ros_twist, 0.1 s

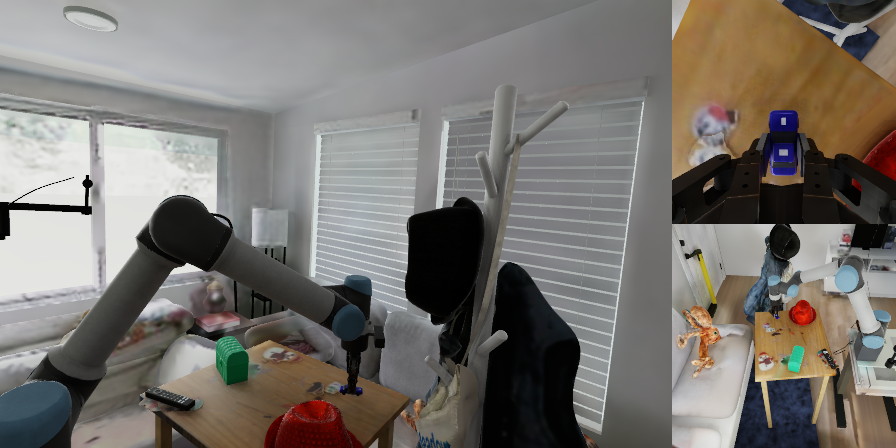R 674 -129 68, 0 1 -100, -74 -68 0, 24. Camera -48 -754 608, 71 70 -10, 71 -70 5

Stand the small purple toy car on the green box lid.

twist: {linear: {x: -0.107, y: 0.239, z: 0.073}, angular: {x: -0.02, y: 0.00, z: -0.78}}
gripper: {position: 0.000}
